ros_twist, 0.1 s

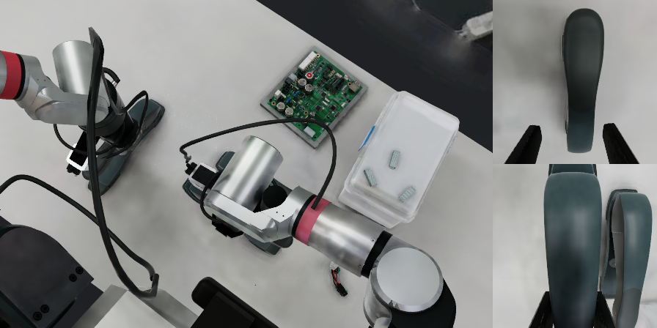R 276 95 137, 0 2 -100, 100 1 0, 34. L 261 394 114, 0 0 -100, -7 100 0, 60. Camera 142 -11 1090, 22 16 -96, 58 -81 0

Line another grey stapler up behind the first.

right_twist: {linear: {x: 0.000, y: 0.003, z: -0.115}, angular: {x: 0.00, y: 0.00, z: 0.00}}
right_gripper: {position: 0.000}
left_twist: {linear: {x: 0.000, y: 0.000, z: 0.000}, angular: {x: 0.00, y: 0.00, z: 0.00}}
left_gripper: {position: 0.060}
